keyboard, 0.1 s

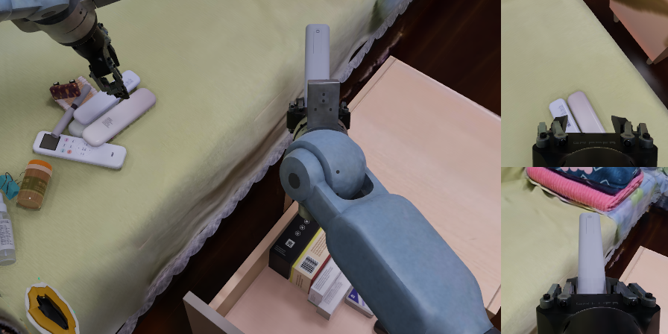R 107 829 603, 7 62 78, 100 -5 -5, 40. L -217 843 656, 18 96 20, 33 14 -94, 65. Camera 958, 0 87 50, 100 0 0

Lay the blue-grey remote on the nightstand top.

R> d12 f3 w1 k1 e4 j1 x40 L> a9 f5 w3 k1 q4 l1
